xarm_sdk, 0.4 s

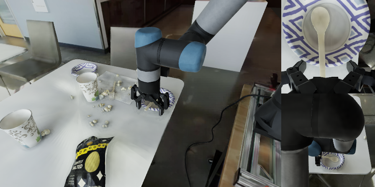R 408 159 27, -1 -1 -100, -99 -13 1, 85. Camera 173 535 457, 47 -64 -62, -83 -56 -4
arm.set_servo_cartesian([408.5, 158.8, 27.0, 179.4, -0.2, -82.6])
arm.set_gripper_position(849)

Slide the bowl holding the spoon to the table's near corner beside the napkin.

arm.set_servo_cartesian([413.9, 131.2, 29.1, 179.8, -0.2, -82.7])
